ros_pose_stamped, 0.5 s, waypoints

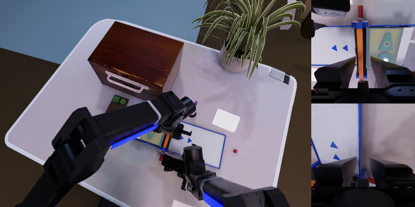R 310 -111 58, 33 15 -93, -94 -2 -34, 25. L 386 -5 131, 3 -1 -100, 2 100 -1, 33. Camera 225 -25 803, 36 14 -92, 32 -95 -2
right_pose: {position: {x: 0.3100, y: -0.1106, z: 0.0585}, orientation: {x: -0.710, y: 0.680, z: -0.070, w: 0.172}}
right_gripper: {position: 0.0254}
left_pose: {position: {x: 0.3862, y: -0.0054, z: 0.1307}, orientation: {x: 0.011, y: 1.000, z: -0.007, w: 0.014}}
left_gripper: {position: 0.0332}

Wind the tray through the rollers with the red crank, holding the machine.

right_pose: {position: {x: 0.2784, y: -0.0452, z: 0.0584}, orientation: {x: -0.945, y: 0.213, z: -0.174, w: 0.176}}
right_gripper: {position: 0.0318}
left_pose: {position: {x: 0.3829, y: -0.0113, z: 0.1142}, orientation: {x: 0.006, y: 1.000, z: 0.000, w: -0.003}}
left_gripper: {position: 0.0338}
